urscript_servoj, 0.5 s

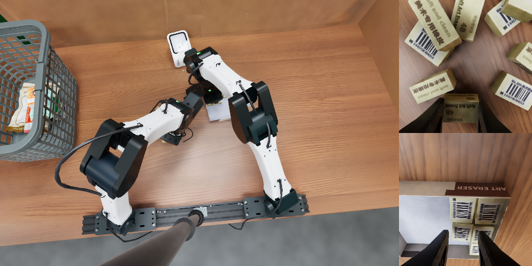R joints 25 140 117 -75 14 -69, 420 -101 35, 2 -26 -97, 99 10 -1, 27. L joints -37 115 70 -50 -16 -102, 293 81 21, 12 24 -96, 89 -45 0, 31. Camera 20 -10 824, 32 -2 -95, -9 -100 -1
servoj([0.4419, 2.4412, 2.0370, -1.3095, 0.2413, -1.2120]) # right
rq_move(188) # right
servoj([-0.6394, 2.0024, 1.2304, -0.8691, -0.2747, -1.7745]) # left
rq_move(179) # left

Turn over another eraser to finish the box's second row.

servoj([0.4342, 2.3713, 2.1041, -1.3715, 0.2184, -1.1989]) # right
rq_move(189) # right
servoj([-0.6344, 1.8949, 1.2351, -0.9100, -0.2485, -1.7680]) # left
rq_move(196) # left
